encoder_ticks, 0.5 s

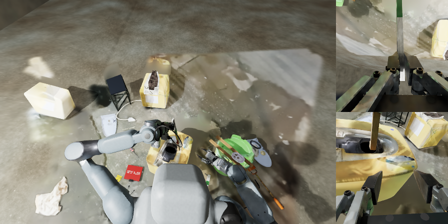R joints -98 35 48 129 22 -17 -32, 400 -186 425, 64 59 -49, 77 -56 32, 51. L joints -40 -41 46 -124 24 -23 71, 480 14 673, 64 -39 -66, 33 92 -22, 9. Camera -57 26 1475, 62 3 -79, 4 -100 -1
934,2441,2589,3511,2297,1855,1684,51,1593,1578,2568,637,2324,1791,2853,9

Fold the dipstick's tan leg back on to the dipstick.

783,2610,2470,3572,1876,1917,2044,45,1673,1548,2583,731,2251,2072,2799,0
